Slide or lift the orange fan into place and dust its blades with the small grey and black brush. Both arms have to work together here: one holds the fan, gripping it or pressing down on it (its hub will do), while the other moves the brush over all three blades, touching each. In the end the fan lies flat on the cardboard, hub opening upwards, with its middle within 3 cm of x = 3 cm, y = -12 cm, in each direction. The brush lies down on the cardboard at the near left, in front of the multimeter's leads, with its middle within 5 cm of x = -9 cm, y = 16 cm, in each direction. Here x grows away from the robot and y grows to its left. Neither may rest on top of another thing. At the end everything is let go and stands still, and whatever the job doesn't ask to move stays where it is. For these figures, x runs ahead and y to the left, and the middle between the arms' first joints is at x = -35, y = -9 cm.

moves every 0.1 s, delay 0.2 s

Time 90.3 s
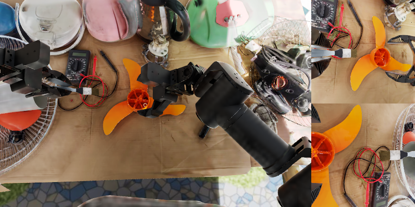C573 R488702311429571499498499600094e581646243 L443679310549587504508500400017e377604233

R500507498
R500506498
R500503498499500500460
R499502498499500500460
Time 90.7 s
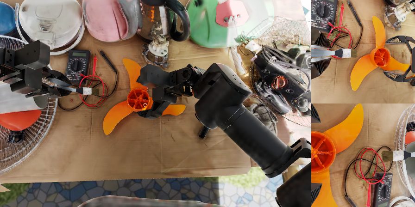C573 R488704311429571499498499600094e581646242 L443679310549587504508500400017e377604233

R499501498499500500460
R500501498500500500460
R500501498500500500460
R500501499500500500460e503498502
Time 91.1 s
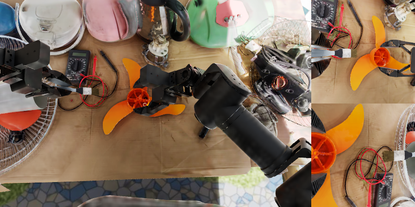C573 R487704310429571499498500600068e580646243 L443679310549587504508500400017e377604233

R501501499500500500460e503498503
hold
hold
hold
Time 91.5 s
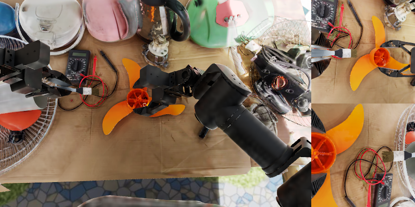C573 R487704310429571499498499600068e581646243 L443679310549587504508500400017e377604233

hold
R501496500
R501492500
R503485499500504500490
R503479499500507501490
R506483494501511501490 L501500501
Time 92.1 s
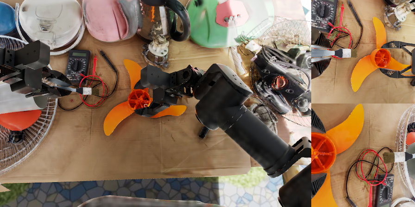C573 R488704309430571498498500600068e582646243 L443679310549587504508500400017e377604233

R510488490501515501490 L502500501500501501490
R512493485500517501490 L511499506500502501490
R512494485501518501490 L521499511500504500490
R511495487501517501490 L528500515500505500490
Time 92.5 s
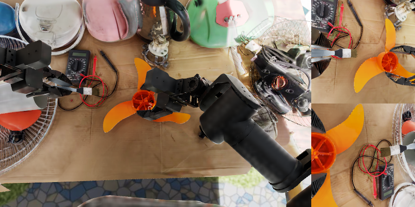C573 R492699307431572510514500599068e586648235 L443679311549587504507500400017e378605233

R511496488500515502490 L530500517500505501490
R507495492501511502490 L526499515500504501490
R507496495501512501490 L525499515500504501490
R509496498501514501490 L528500517500504501490
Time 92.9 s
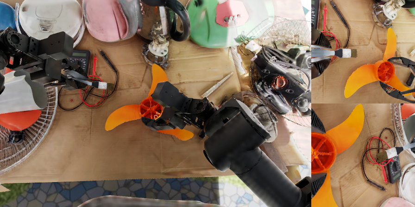C573 R498698302436571528540500592068e586652219 L455679316548588500500500400017e385611243

R508497498500512501490 L527500515500504500490
R509497503500512501490 L525500515500504501490
R510497508501514501490 L528500517500505501490
R509498507501512501490 L527499515500505501490e525509519
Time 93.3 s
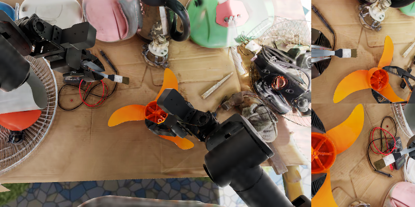C573 R502698300442571539556500583068e583655210 L466679323547588497494500400017e393615252

R510499507500513501490 L524500514501504501490e524507517
R513498510500515501490 L525500514500504500490
R508498507500511501490 L517499510500503500490
R511499508501513500490 L509499508
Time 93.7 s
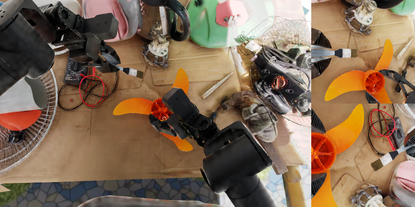C573 R507699303450571550571500571068e577656204 L477680328546589494487500401017e402618260

R513499510501516500490e485502491 L505500506500501501490
R507499505500510501490e495500497 L504500503
R507500506501507501490 L501500502
R507503506501508501490
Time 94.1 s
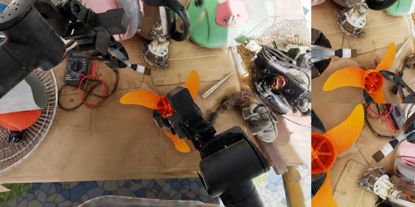C573 R512699306461572558582500557068e570657199 L482679331546589493485500401017e407618264

R504504504500506501490
R502504503e505500503
R501503503e511499505
R503503504
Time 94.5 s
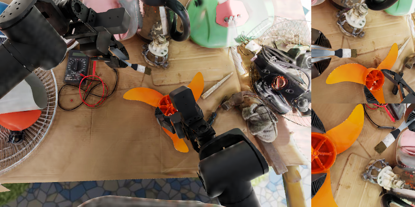C573 R513701307465571561587501550068e568657198 L482680331545589493485500401017e407618264

R500502504
R500501503
R500502502
R499502502e510499505
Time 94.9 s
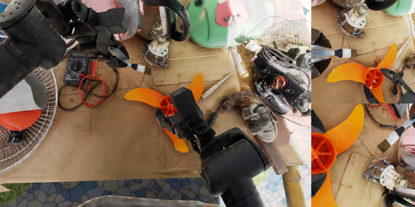C573 R514703307465571561587500549068e571657198 L482679331545589493485500401017e408618264

R500502501e510499505
R500500502
hold
hold
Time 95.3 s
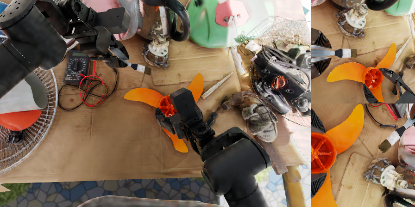C573 R514704307465571561587500549068e573657199 L482679331545589493485500401017e408618264

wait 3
L512502500
L523504500500501500490
L532506499
L533507501500501500490
L535508500
